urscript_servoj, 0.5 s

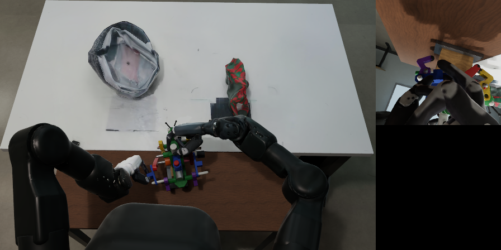R joints -76 -31 72 25 33 -4 36, 450 23 172, -71 66 -26, 68 74 1, 14, tips -74 94 150, -80 133 160, -83 101 130, -110 121 131, -96 103 84. L joints -107 31 -135 -27 -113 9 56, 402 95 94, 10 -80 -59, 91 31 -26, 13, tips 65 102 153, 68 139 158, 74 111 130, 101 133 132, 88 112 84. Camera 28 -40 1102, 49 2 -87, 5 -100 1
servoj([-1.3263, -0.5382, 1.2609, 0.4442, 0.5723, -0.0765, 0.6231]) # right
rq_move(211) # right
set_thumb([-0.074, 0.094, 0.150]) # right
set_index([-0.080, 0.133, 0.160]) # right
set_middle([-0.083, 0.101, 0.130]) # right
set_ring([-0.110, 0.121, 0.131]) # right
set_little([-0.096, 0.103, 0.084]) # right
servoj([-1.8613, 0.5395, -2.3592, -0.4732, -1.9784, 0.1531, 0.9711]) # left
rq_move(216) # left
set_thumb([0.065, 0.102, 0.153]) # left
set_index([0.068, 0.139, 0.158]) # left
set_middle([0.074, 0.111, 0.130]) # left
set_ring([0.101, 0.133, 0.132]) # left
set_little([0.088, 0.112, 0.084]) # left

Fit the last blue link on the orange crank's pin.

servoj([-1.3257, -0.5259, 1.2641, 0.4395, 0.5803, -0.0701, 0.6318]) # right
rq_move(255) # right
servoj([-1.9048, 0.5115, -2.3981, -0.4441, -1.8824, 0.1752, 0.8856]) # left
rq_move(255) # left
set_thumb([0.065, 0.101, 0.153]) # left
